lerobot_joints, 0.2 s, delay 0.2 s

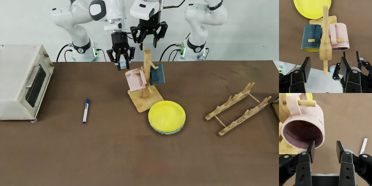R joints 12 -29 28 -154 -21 161 31, 411 -89 207, 63 10 -77, 41 -89 21, 42. L joints -18 6 -25 -84 2 89 -55, 443 20 365, 0 0 -100, 25 -97 0, 55. Camera 1066 -35 892, -59 2 -81, 3 100 1
{"right_j1.pos": 12.2, "right_j2.pos": -28.9, "right_j3.pos": 28.3, "right_j4.pos": -153.6, "right_j5.pos": -20.8, "right_j6.pos": 160.7, "right_j7.pos": 31.2, "right_grip.pos": 48, "left_j1.pos": -18.1, "left_j2.pos": 5.8, "left_j3.pos": -25.3, "left_j4.pos": -83.8, "left_j5.pos": 1.6, "left_j6.pos": 88.6, "left_j7.pos": -55.4, "left_grip.pos": 62}

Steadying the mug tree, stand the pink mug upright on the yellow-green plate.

{"right_j1.pos": 12.1, "right_j2.pos": -28.3, "right_j3.pos": 28.4, "right_j4.pos": -153.2, "right_j5.pos": -20.8, "right_j6.pos": 160.7, "right_j7.pos": 31.2, "right_grip.pos": 48, "left_j1.pos": -18.4, "left_j2.pos": 5.8, "left_j3.pos": -24.9, "left_j4.pos": -83.8, "left_j5.pos": 1.7, "left_j6.pos": 88.7, "left_j7.pos": -55.4, "left_grip.pos": 62}
